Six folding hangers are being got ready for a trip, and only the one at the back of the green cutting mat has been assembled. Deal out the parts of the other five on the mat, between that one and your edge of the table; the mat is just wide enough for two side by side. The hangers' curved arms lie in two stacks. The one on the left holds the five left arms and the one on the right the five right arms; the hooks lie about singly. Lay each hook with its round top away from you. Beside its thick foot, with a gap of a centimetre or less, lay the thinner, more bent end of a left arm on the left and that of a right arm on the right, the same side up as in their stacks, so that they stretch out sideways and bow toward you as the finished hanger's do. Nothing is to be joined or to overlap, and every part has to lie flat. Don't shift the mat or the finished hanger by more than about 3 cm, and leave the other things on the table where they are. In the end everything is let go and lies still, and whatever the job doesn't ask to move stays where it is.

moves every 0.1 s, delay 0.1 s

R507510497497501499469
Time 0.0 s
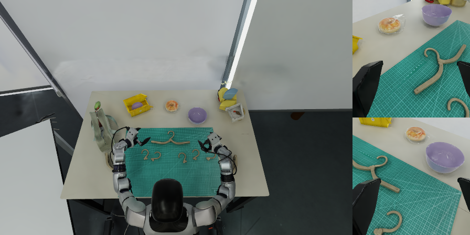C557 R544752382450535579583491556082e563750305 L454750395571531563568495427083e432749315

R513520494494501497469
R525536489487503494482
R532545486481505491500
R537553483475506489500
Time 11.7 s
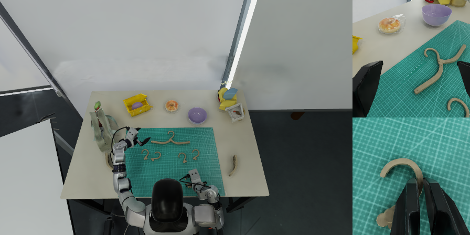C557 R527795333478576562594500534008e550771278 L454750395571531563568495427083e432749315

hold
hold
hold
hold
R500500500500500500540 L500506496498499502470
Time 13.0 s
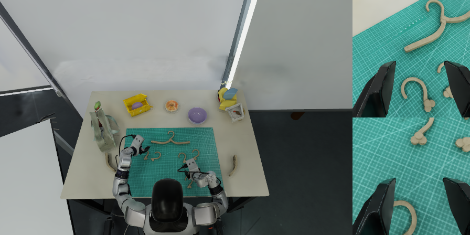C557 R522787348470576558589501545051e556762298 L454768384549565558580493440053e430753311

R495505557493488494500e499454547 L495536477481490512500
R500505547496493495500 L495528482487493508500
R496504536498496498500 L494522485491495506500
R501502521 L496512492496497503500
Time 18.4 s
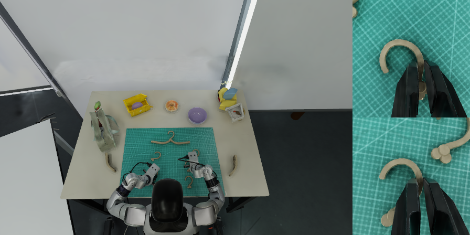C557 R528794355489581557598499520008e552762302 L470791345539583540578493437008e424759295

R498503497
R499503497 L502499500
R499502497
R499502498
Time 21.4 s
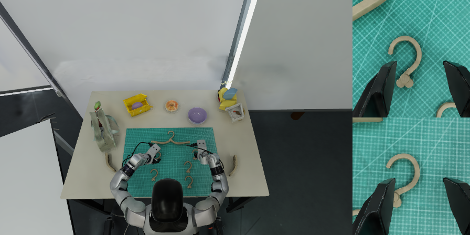C557 R540788370495582558600500510051e556751311 L471784372542583537573493432052e429745315

hold
hold
R498508506500500500471 L505508505500500500472
R497516513500499500471 L510515509500501500472
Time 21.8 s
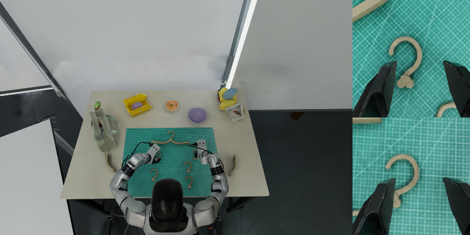C557 R540788370494581558600500510046e556750312 L472784372542583537573493432046e430745315

R500522511499500499483 L509521508500501500483
R503523505 L502521505
R502515501 L499514502
R501509500 L499508499
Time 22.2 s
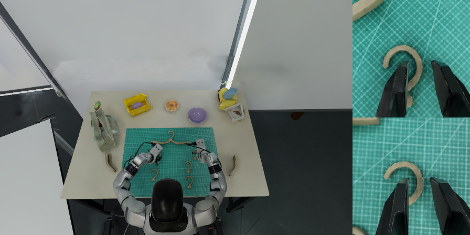C557 R540793374494581558599500510023e554750313 L474790375543582537572493431025e432747316

R501506498 L499503499
R501505498 L500503498
R501504498 L500503498
R501504498 L500502499
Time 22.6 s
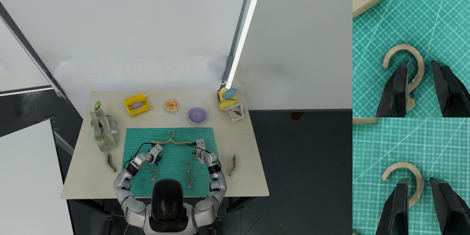C557 R540794374494581558600500510023e554751313 L474790375543582537572493431025e433747316

R501503498
R501502499
hold
hold
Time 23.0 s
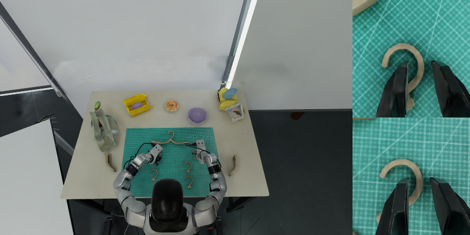C557 R540795374495582557600500510023e554751313 L474791375543583537573493431025e433748316

hold
R500500500500500500477 L500500499500500500476
R500500500500500500477 L500500499500500500476
R500499500500500500490 L500499500500500500488
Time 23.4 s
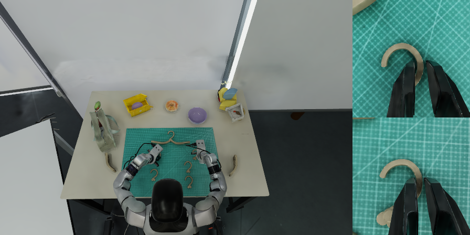C557 R540795374495582557600500510009e554751313 L474791375543583537572493431011e433748316

R500499500500500500493 L500499500499500500493
R500493500500500500493 L500492500499499500493
R500487500500500500493 L499484500500498500493
R493484502501497501493 L500483500500486500493
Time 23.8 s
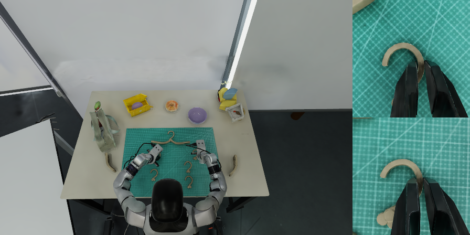C557 R540795373495582557600499510008e554751313 L474790375542583536573493432009e433748316

R486482504501494501493 L500485500501474499493
R478487506501488500493 L499489497500461498493
R471493506500483500493 L495489495500454498493
R473501506499484499493 L495490495500459498493e526527490
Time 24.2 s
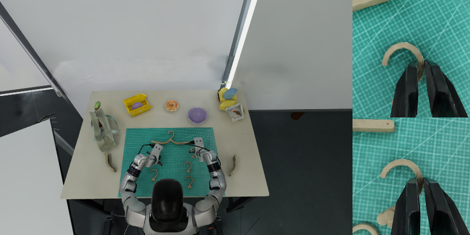C557 R535789375489581557598500519008e553748315 L473787374526583549592495460009e439756315

R477506505499487499493 L490493497500465499493e515515492
R483511504500493500493 L493502497500478500493
R489513504 L501509495500488499493
R494511503 L500512497501495500493
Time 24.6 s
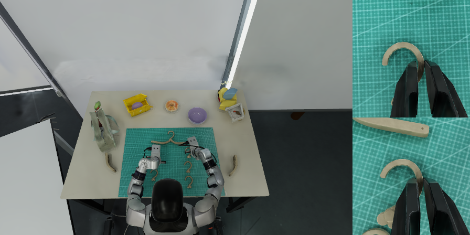C557 R528792377481582554595500532008e550746318 L468787371507583555600493498009e446763311

R498510502 L502513499
R500506501 L504508500
R499502501 L504504499
L504501499
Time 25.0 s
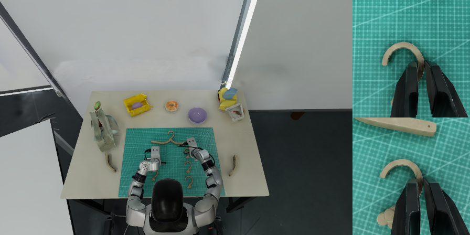C557 R527795378481582555595500532008e549747318 L467790371504583556600493502009e446765309

L504501498
L505500499
L505500499
L504500499
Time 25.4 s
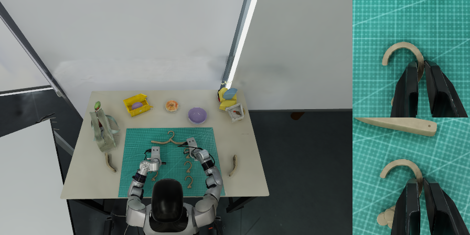C557 R527795378481582555595500532008e549747318 L467791371504583556600493502009e446765309

L502499500
hold
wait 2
R500500500500500500540 L500500500500500500540
R500499500500500500540 L500499500500500500540
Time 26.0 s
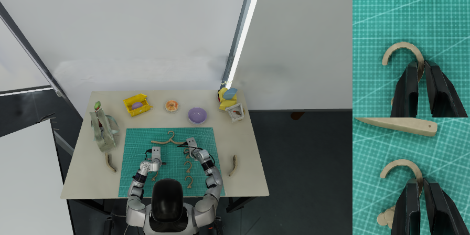C557 R527795378481582555595500532012e549747318 L468791371505583556600494501013e446765309

R503490499499498499535 L497489499499503500536
R505480498499497499514 L494479498498505500516
R519477489495486498500 L479477495494517500500
R529480481492475498500 L465481491490528500500
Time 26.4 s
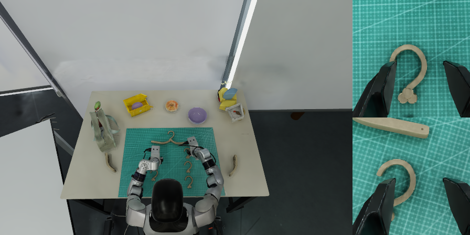C557 R529791378480582553594500535051e551744318 L466787371506583555600495496051e444761311

R543487475489466492500 L454488487485538502500
R541495471487460490500 L457491484483544503500e447429503
R541498471488456488500 L449497483483545510500
R544499472488455486500 L452501482482549511500
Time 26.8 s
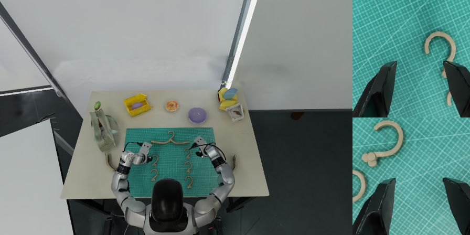C557 R542784372468589533572500569051e559732316 L455780370524589538590494457052e429744314

R545498474490454484500 L443498482483555516500
R545496476492453482500 L437501477482560520500
R546495477496453482500 L435504474484559524500
R546493477498453482500 L441502480489553523500
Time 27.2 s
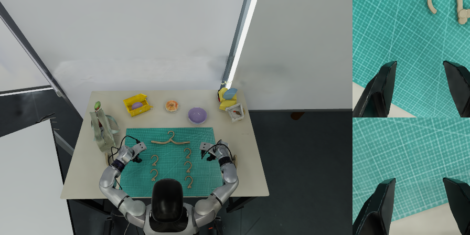C557 R555782365473596505524501597051e562727314 L445779367525596509550495413052e423726312

R546492478501454482500 L445494488496550521500
R545492478503454482500 L447490492500549519500
R546491478505455484500 L446489493504548518500
R546491478506455485500 L446488493506547517500
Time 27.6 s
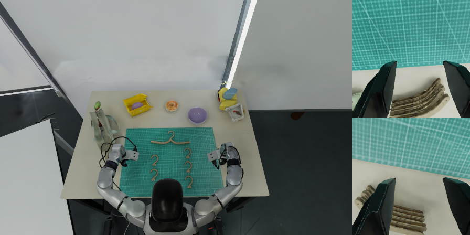C557 R568778359493600497468501595051e565724310 L431780360501600494490495401052e421724310

R546492477507460488500 L445487493508543515500
R546493475506464489500 L446488492507540513500
R538494478504474493500 L454489492506529509500
R530496481502481495500 L462491492504519506500
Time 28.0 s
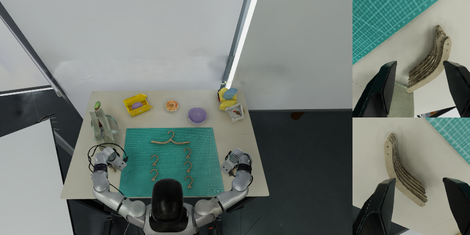C557 R581774353508600506428501569051e569721304 L415777355485599507441497419052e418722306

R518498489501491498500 L475493494503508503500
R511498494 L485495497502502502500
R505499498 L494497500
R503500499 L494496501502497500500
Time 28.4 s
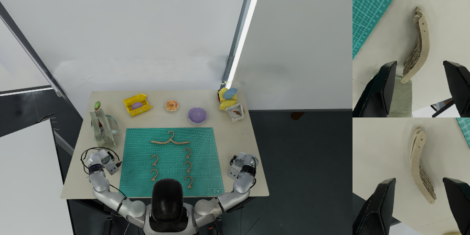C557 R586774349509599508419503559051e570720303 L409776352483598511430496429052e419721306

R503500499 L495496501502497500500
R503499500 L494496501502497500500
R502500499 L496497501
L497498500
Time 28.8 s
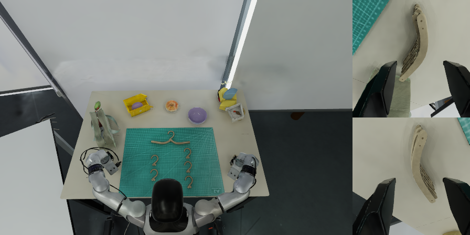C557 R586774349510599508420503559051e570720303 L408776352482598512431496427052e418721306

hold
hold
hold
hold
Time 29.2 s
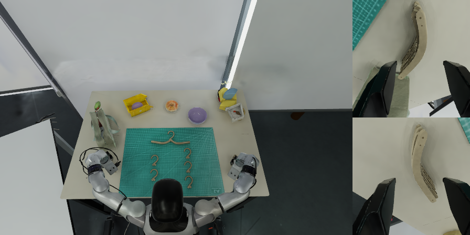C557 R586773349509599509420502560051e570720303 L407775352482598512432497427052e418721306

R502509500500500500484 L499510500500500500484
R504518500500500500484 L498519499500500500484
R505530500500500499491 L497532498500500500490
R504536501 L499538499
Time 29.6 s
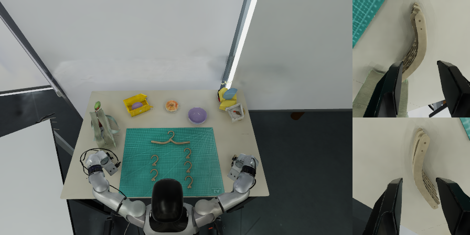C557 R586778349508599508420502560036e570721303 L407779352483598513432498427037e418723306

R502533502 L499536500
R501527503 L499530501
R502520502 L498522500
R502516501 L497517498
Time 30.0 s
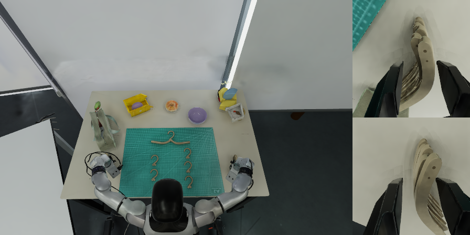C557 R586789349508599508420501560035e570726304 L407791353484598513432499427037e419727307

R503508501 L497510498
R504503500 L498506498
R503501499 L498503497
R502501499 L498503497
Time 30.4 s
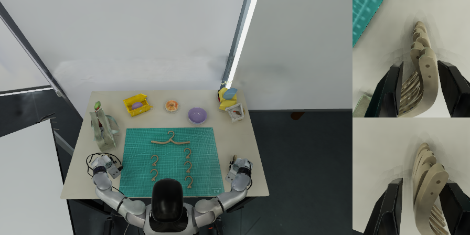C557 R587792349508599509420501560035e570728304 L407793353483598514432499427037e419729308

L498503497
R502500499 L498502497
R502500499 L499502497
L500502498
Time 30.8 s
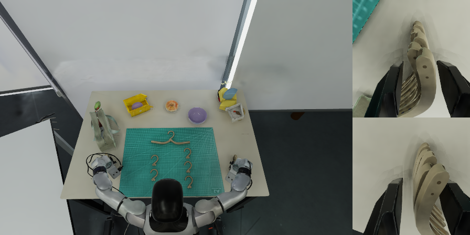C557 R587792349508599509420501560035e570728304 L407794353483598514432498427037e419729308

hold
hold
hold
hold
R500500500500500500473 L500500500500500500473
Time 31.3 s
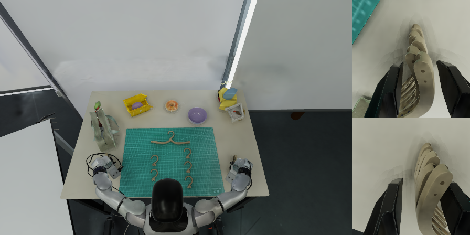C557 R587792349509599509420502560035e570728304 L407794352483598513432498427037e419729308

R501500500500500500473 L500500500500500500473
R501500500500500500485 L500500500500500500484
hold
hold
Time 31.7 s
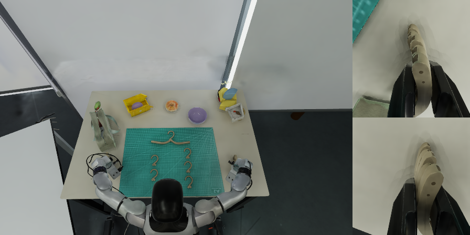C557 R588792349509599509420502560011e570728304 L407794352483598513432498427012e419729308

R500500500
hold
hold
hold
hold
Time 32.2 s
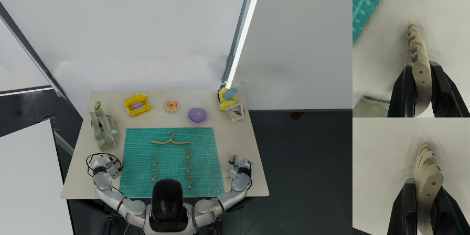C557 R588792349509599509420502560011e570728304 L407794352483598513432498427012e419729307

R499499499500503500500 L501499499500497500500
R499499499500505500500 L501499498500495500500
R496499499501510501500 L502498497500491499500
R497499499501513501500 L504498497501488499500
R496499498501518501500 L504498496501483499500
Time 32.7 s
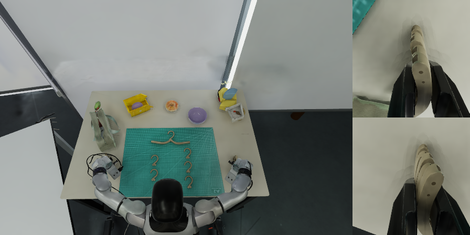C557 R588792348511599507424504565011e570727303 L406794351480597510437495423012e418729306

R495499499501521501500 L505498496502480498500
R495499499501525501500 L506497497502476498500
R495499499502527501500 L505497496502474498500
R495499499502528501500 L505498497502473498500
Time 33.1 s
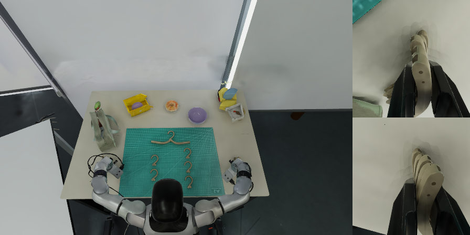C557 R588792347513599505442504582011e572727300 L406794350477597505457495410012e416728303

R496499498501529501500 L505498496502473498500
R496499498501529501500 L504497496502473499500
R497499497501529501500 L504497495501472499500
R497499497501528501500 L503497495502472499500
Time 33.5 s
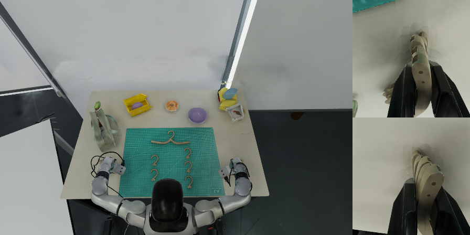C557 R588792346514599501472503596011e573727299 L406794350477597499487496401012e416728302

R497499497500528501500 L503498495502472499500
R497499497500528501500 L505499495501473498500
R496500497500528501500 L504498496501473499500
R496499497501527501500 L505499496501475498500
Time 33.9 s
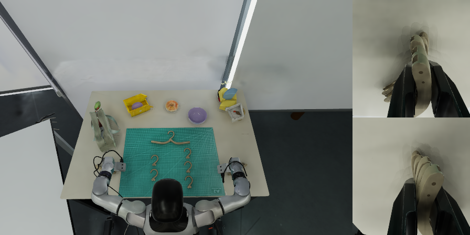C557 R589792344514599496504503600011e572728299 L405794349478597492519496402012e416728302

R496499498501525501500 L505498496502477499500
R496499498501522501500 L504498497502480499500
R496499499501519500500 L504498498501482499500
R496498499500516500500 L505499499501485498500
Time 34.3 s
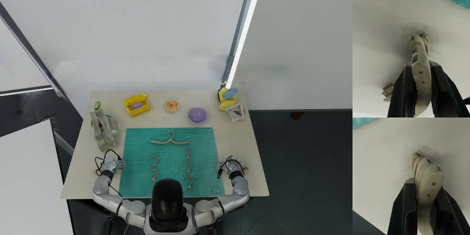C557 R589792341513599493532502595011e572729300 L404794347480597487544497410012e416729303

R496498499500514501500 L504498499502487499500
R497499499501512501500 L504498499502489499500
R498499499501511501500 L504498499501490499500
R497499500501509500500 L504499500501491499500
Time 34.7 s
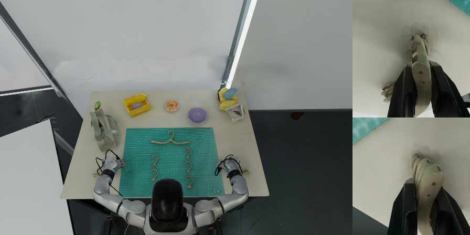C557 R588792340512599491547503588011e571729301 L404794346482597484557497418012e417730304

R497499500501508501500 L504499500501492499500
R497499501501507501500 L503498501502494499500
R497499501501505501500 L503498501502496499500
R498499501501503500500 L503499502
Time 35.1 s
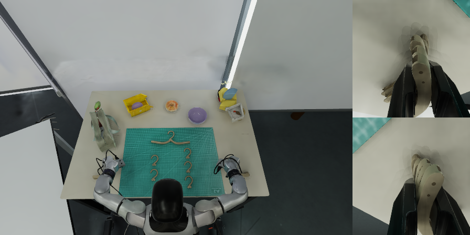C557 R588792339511599490555502584011e571730302 L404794345484597482564497423012e417730304

R498499501 L502499502
R498499502 L502498502
R498499502 L502498502
L501499502
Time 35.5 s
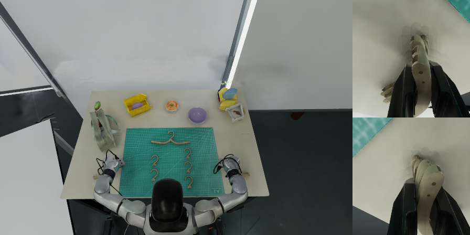C557 R588792339511599490556502583011e571730302 L404794345484597483565497424012e417730304

hold
hold
hold
hold
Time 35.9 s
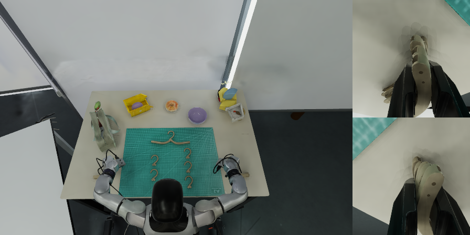C557 R587792339511599490556502583011e571730302 L404794346485597483565497424012e417730304

R501500499500500500540 L500499500500500500540
R501500499500500500540 L500499500500500500540
R501500499499500500528 L500499500500500500529
R500500500499500500508 L501499500500500500510
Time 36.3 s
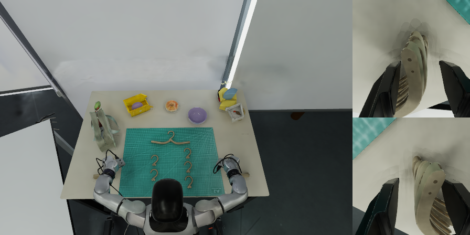C557 R587792339511599491556502583047e571730302 L404794345485597483565497424046e417730304

R501491500 L501490500
R500481500 L500480500
R500476500506500507500 L500475500506500491500
R499478500510500515500 L499476500512501484500
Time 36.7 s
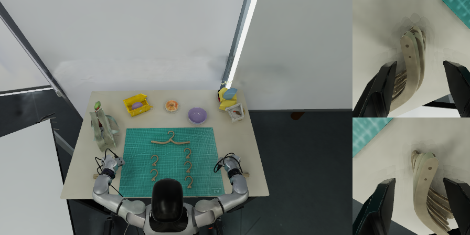C557 R588788339510599491557502582051e572728301 L404789346487598484566497425052e416727302

R496478502519500528500 L503476502522502471500
R492478506525500536500 L508476506529503464500
R494476508528501537500 L507474508531503462500
R492474512529500536500 L508472512531503464500
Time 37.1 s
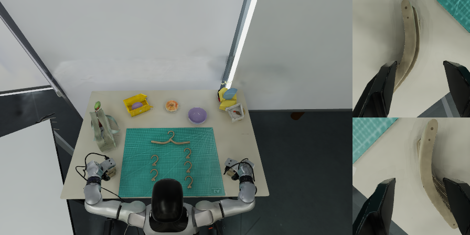C557 R589784336481598509558504581051e575723292 L402781343518598505565493424052e413722292

R497476510524500527500 L504474510525502473500
R502478506519500520500 L498476506519501481500
R502485504511500510500 L499486504511500490500
R502492502506501504500 L499494502505500495500
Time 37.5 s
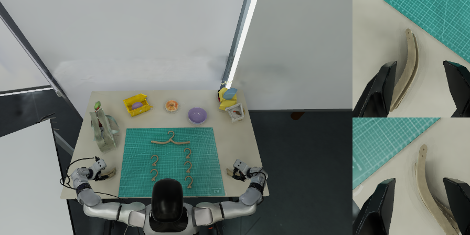C557 R587779338453582531558502582051e576724288 L403772345547584528560493421052e412722289

R502496501 L499498500
R502498500 L498499499
R502498500
R502499500
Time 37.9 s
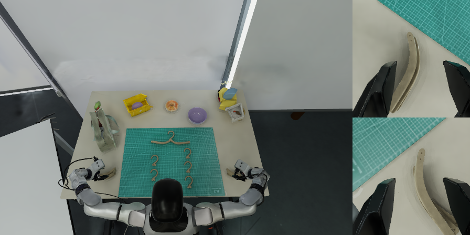C557 R587778339451580534557501582051e576724288 L403770345549582530560493420052e412723289

hold
hold
hold
hold
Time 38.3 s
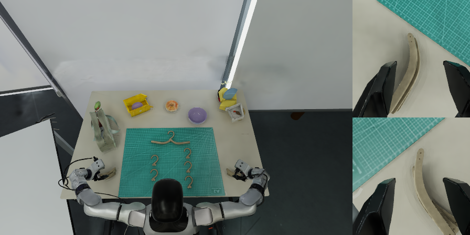C557 R587778339451580534558501581051e576724288 L403770345549581530560493420052e412723290

hold
R496504504500502500477 L503508505500501500477
R491508507499503500476 L506515510500502500477
R489514507499504501487 L507521511500504500486
R491518505499503500500 L504523509500504502500
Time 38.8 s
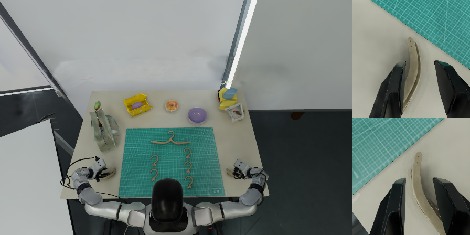C557 R586779340452580536560500580029e576724288 L405774347552580530559492420030e412726291

R495517502 L501520505500503502500
R496515500 L499515503
R498510499 L498509500
R499505499 L498505499
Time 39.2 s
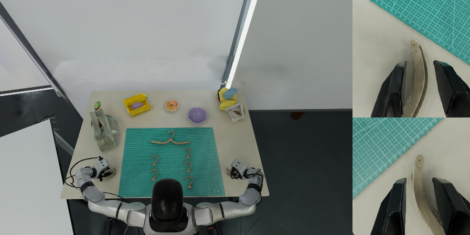C557 R584784341453580537562500578028e576726288 L406779349552580529557493418030e413731295

R500503498 L498503498
R499503498 L499502498
R499502499 L500502498
R499502499 L500502498
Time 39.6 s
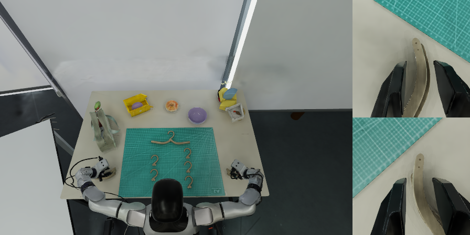C557 R584784341453580537562500578028e576726288 L406780349552580529557493418030e413731295

R499502499 L499501498
hold
hold
hold
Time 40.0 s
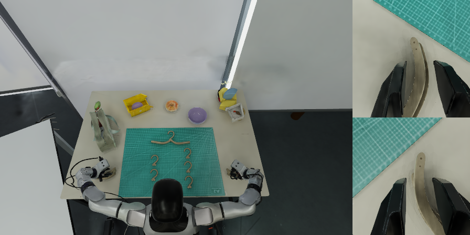C557 R584785341453580537562501578028e576726288 L406780349551581528556493418030e413731295

hold
R499500500500500501472 L500500500500500500471
R499500500500500500472 L500501500500500500471
R500499501500501500485 L500501500500500500484
R500499501500501500491 L500501500500500500491
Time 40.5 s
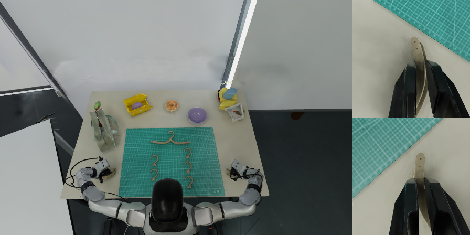C557 R584785341453580536562501579010e576726288 L406781349551581528556493418011e413731295

R501499500500501500491 L500501500500500500491
R501499500500500500491 L500501500500500500491
hold
hold
